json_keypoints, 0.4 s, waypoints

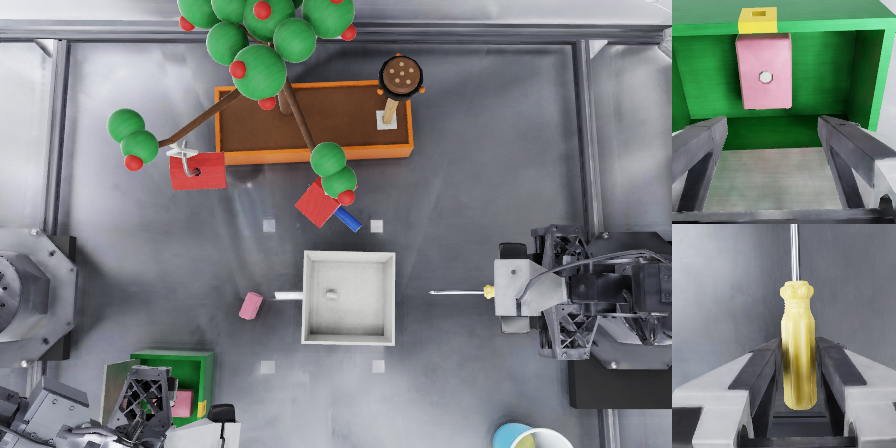R 8 -249 161, -1 28 -96, 100 1 0, 18. L -160 216 100, 0 8 -100, -100 6 0, 51. Camera -6 -5 883, 14 -2 -99, 0 -100 2
{"right": {"points": [9.2, -282.7, 276.3, -10.5, -249.5, 161.1, 27.4, -249.0, 161.0]}, "left": {"points": [-159.9, 206.4, 219.1, -195.1, 218.3, 99.6, -124.3, 214.1, 99.4]}}

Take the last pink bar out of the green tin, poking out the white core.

{"right": {"points": [9.2, -282.8, 276.3, -3.1, -249.3, 161.2, 20.1, -249.1, 161.1]}, "left": {"points": [-155.8, 203.5, 147.1, -191.6, 215.4, 27.6, -119.5, 212.4, 27.5]}}
